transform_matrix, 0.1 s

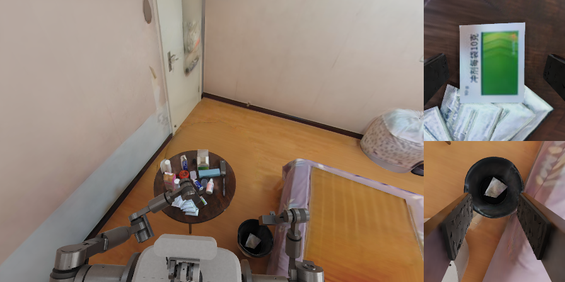R 397 -414 637, 28 2 -96, 5 -100 0, 40. L 525 20 609, 16 -22 -96, -82 -58 0, 87. Camera -114 -56 1858, 69 1 -72, 5 -100 3
right matrix: 0.960 0.047 0.275 0.397 0.044 -0.999 0.017 -0.414 0.276 -0.005 -0.961 0.637; gripper: 0.040
left matrix: 0.557 -0.815 0.160 0.525 -0.784 -0.579 -0.222 0.020 0.274 -0.002 -0.962 0.609; gripper: 0.087

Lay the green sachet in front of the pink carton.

right matrix: 0.960 0.048 0.275 0.397 0.044 -0.999 0.018 -0.414 0.275 -0.006 -0.961 0.637
left matrix: 0.560 -0.813 0.160 0.526 -0.782 -0.583 -0.221 0.021 0.273 -0.002 -0.962 0.607; gripper: 0.084
